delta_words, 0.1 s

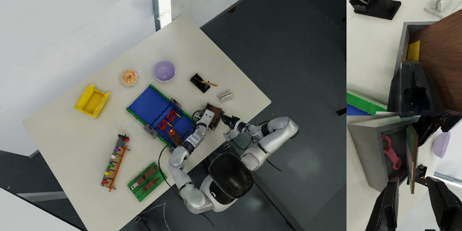R 255 1116 333, -65 54 53, -45 -84 30, 33. L 167 1163 374, 24 55 80, 90 19 -40, 0. Camera 1215, 0 95 30, 100 0 0

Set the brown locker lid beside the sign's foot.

R left 4 away 1 tipnear 1 tipright 2 open 1 L right 0 tipaway 0
